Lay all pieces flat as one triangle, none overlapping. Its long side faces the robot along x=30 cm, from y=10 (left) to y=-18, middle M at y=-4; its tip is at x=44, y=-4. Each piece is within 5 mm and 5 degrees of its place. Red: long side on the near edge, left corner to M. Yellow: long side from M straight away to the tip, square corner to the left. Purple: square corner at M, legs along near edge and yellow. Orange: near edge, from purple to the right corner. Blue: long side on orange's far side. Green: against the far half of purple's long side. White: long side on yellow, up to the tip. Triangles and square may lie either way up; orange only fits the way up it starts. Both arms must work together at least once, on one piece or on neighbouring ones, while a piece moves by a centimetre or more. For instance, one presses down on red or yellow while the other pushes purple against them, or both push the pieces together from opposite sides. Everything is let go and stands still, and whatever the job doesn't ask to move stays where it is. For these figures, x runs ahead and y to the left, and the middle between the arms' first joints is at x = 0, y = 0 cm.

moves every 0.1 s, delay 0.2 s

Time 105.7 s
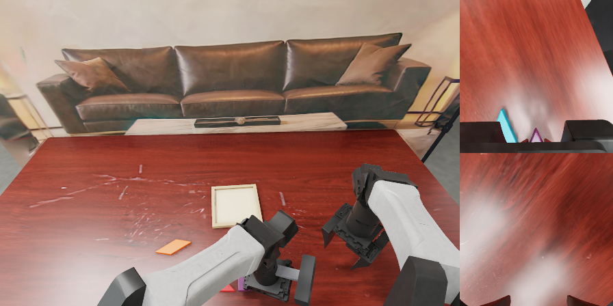C542 R567656324506600502564497423071 L515668310528596491463502407018

L502494502
L502494502
L501495502
L501495502
L501496501
L501496501
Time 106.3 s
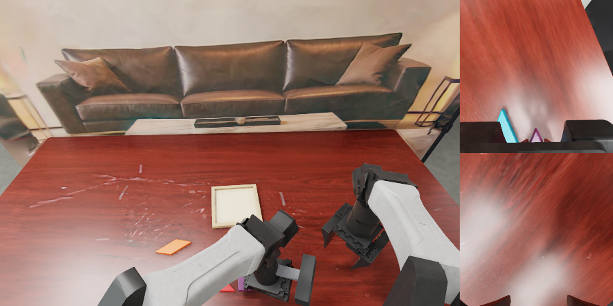C542 R567656324506600502564497423071 L515668311528595491463502407018

L500497501
L500497501
L501497501
L500497501
L501497501
L500497501
L500497501
L501497501
L501497501
L501497501
L500497501
L500497501
L501497501
L500497501
L500497501
L500497501
L500497501
L499502502
L498506503499500501490
L498507503
L498509503
L498507503499500501490
L498506504
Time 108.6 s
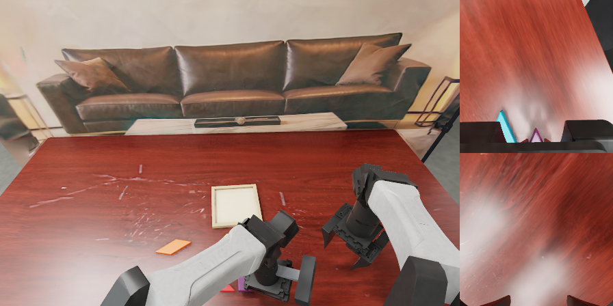C542 R567656324506600502564497423071 L515670310527596489462500407018

L498505504
L498505504500500501490
L497506505
L497506505
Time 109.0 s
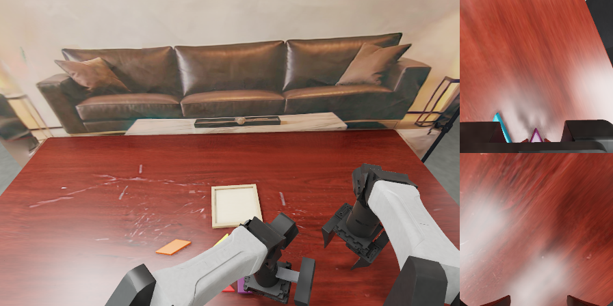C542 R567656324506600502564497423071 L515671310526596488462499408018

L498504506
L498501506
L498501506
L499500505
